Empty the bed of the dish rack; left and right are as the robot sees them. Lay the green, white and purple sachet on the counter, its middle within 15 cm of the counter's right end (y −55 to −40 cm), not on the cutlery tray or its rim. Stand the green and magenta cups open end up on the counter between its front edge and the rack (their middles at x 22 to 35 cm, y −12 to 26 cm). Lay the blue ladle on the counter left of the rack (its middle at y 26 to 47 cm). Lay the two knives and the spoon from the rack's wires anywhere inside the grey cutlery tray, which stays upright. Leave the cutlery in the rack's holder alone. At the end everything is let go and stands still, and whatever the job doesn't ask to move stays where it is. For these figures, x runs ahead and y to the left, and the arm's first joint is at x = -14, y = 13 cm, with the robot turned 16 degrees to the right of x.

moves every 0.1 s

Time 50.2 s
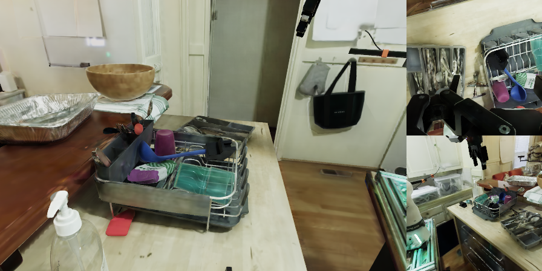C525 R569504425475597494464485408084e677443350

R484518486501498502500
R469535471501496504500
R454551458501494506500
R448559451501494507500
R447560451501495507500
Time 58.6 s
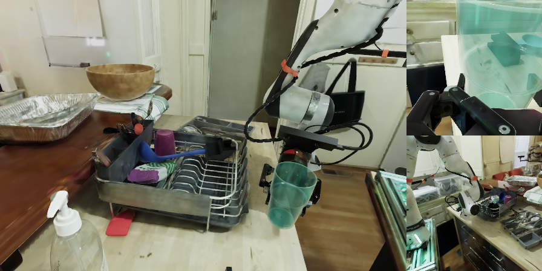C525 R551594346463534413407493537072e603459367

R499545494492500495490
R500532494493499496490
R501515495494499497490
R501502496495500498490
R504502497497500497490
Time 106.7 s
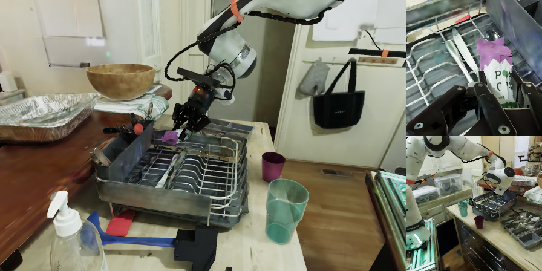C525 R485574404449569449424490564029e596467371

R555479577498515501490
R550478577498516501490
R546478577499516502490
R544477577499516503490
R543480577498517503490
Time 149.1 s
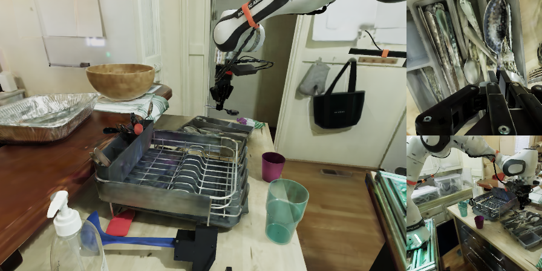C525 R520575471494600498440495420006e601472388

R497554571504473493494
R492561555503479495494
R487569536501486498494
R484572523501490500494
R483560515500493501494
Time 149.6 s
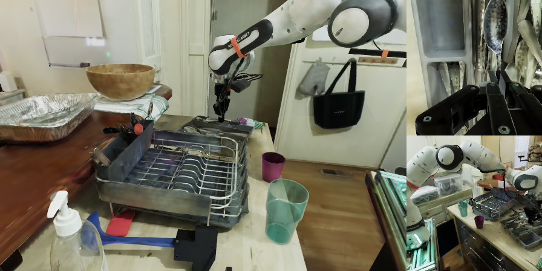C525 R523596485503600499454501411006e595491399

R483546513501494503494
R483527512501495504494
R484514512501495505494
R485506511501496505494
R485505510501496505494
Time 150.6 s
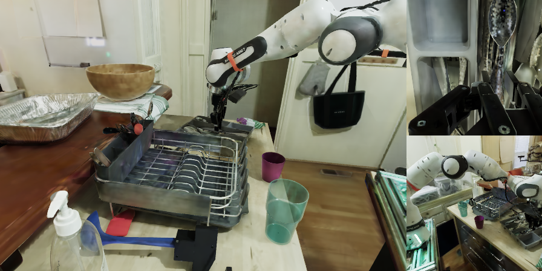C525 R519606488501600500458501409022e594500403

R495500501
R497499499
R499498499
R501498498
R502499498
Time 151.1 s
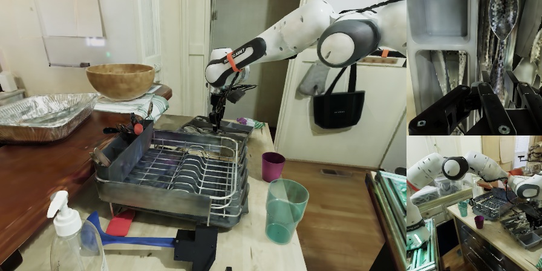C525 R518606489500600500459500409022e594502403

R502499498
R502499498
R503500498
R503500498
R503500498
R503499498
R503500498
R502499498
R502499498
R501499498
R501498498
R501498498
R500498498
R500498498
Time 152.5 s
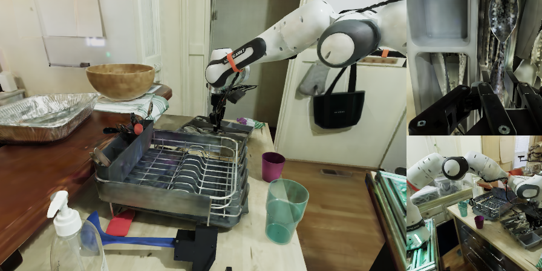C525 R518606488500600500459500409022e594502403

R500498499
hold
hold
hold
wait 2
R500482500
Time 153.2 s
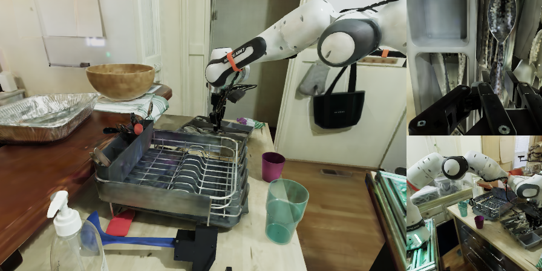C525 R519605488500600500459500409022e594500403

R500463500
R503446497500500500512
R506437495500500500512
R512435489500500500534
R517436485500499499525
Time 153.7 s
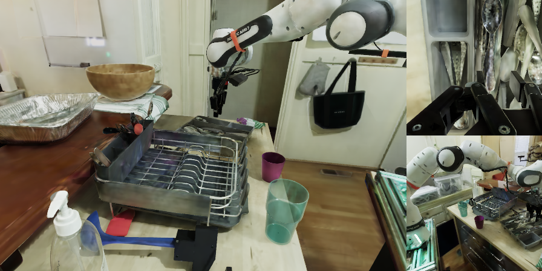C525 R519586488499600499458499409038e596490400

R522438482501499498540
R524439480501499498540
R520458485501499498533
R515477490501499498524
R511494496502499497515
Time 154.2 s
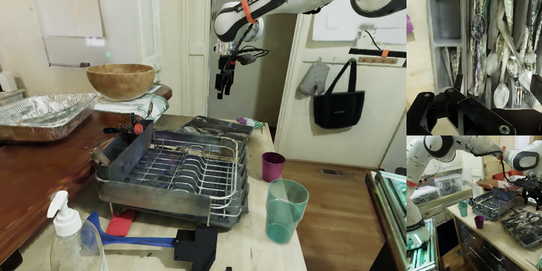C525 R523567482497600498458497409078e602475394

R508503500502499497507
R505505503503499497500
R501502504503499498500
R498499505503500499500
R496498505
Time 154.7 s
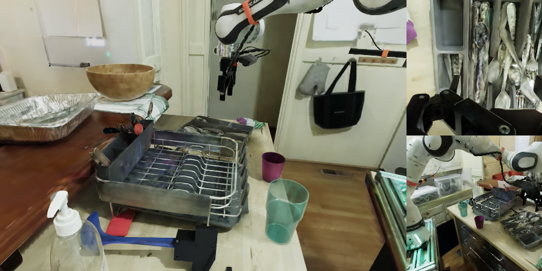C525 R526568481501600499459499409084e602474393

R496498504
R497498503
R498499502
R498499502
R498499501
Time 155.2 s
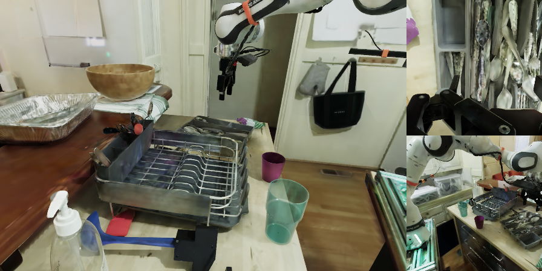C525 R526568482501600500459500409084e602474393

hold
hold
hold
hold
hold
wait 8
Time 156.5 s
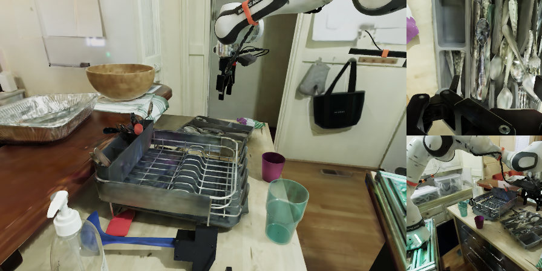C525 R525568482500600500458501409084e602474393

hold
hold
hold
hold
hold
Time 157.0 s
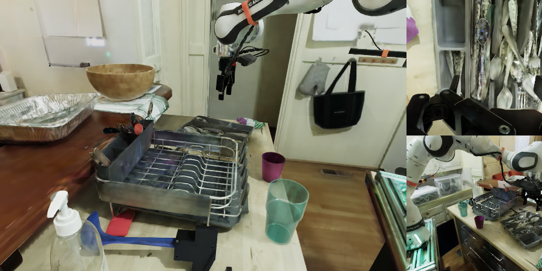C525 R525568482501600500458501409084e602475393

done
